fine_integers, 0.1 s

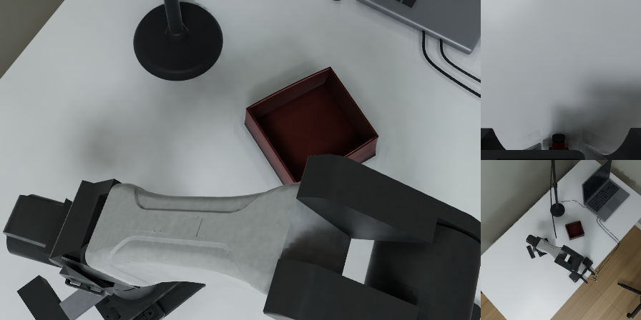R 290 32 17, -1 0 -100, 93 -36 -1, 53. Camera 149 127 758, 18 -30 -94, -86 -51 0
28955,3216,1662,-25822,-17805,210,5333

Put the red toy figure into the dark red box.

28368,3118,1159,-25749,-17750,415,4258
